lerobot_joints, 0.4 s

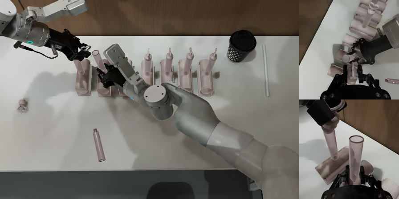R joints 62 12 -84 -64 68 12 -7, 610 139 94, 63 67 -39, 73 -69 0, 20. L joints -101 38 106 -59 -60 30 -59, 600 179 214, 25 -55 -80, -91 -42 0, 21. Camera 146 3 872, 42 -1 -91, 1 -100 2
{"right_j1.pos": 61.9, "right_j2.pos": 12.2, "right_j3.pos": -83.8, "right_j4.pos": -64.2, "right_j5.pos": 67.5, "right_j6.pos": 12.1, "right_j7.pos": -7.3, "right_grip.pos": 28, "left_j1.pos": -100.8, "left_j2.pos": 38.2, "left_j3.pos": 106.4, "left_j4.pos": -59.1, "left_j5.pos": -60.1, "left_j6.pos": 30.0, "left_j7.pos": -59.0, "left_grip.pos": 29}

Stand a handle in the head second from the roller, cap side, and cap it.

{"right_j1.pos": 61.7, "right_j2.pos": 10.6, "right_j3.pos": -84.2, "right_j4.pos": -61.5, "right_j5.pos": 67.0, "right_j6.pos": 11.0, "right_j7.pos": -6.3, "right_grip.pos": 0, "left_j1.pos": -99.9, "left_j2.pos": 35.6, "left_j3.pos": 106.0, "left_j4.pos": -57.4, "left_j5.pos": -60.8, "left_j6.pos": 30.4, "left_j7.pos": -57.9, "left_grip.pos": 0}
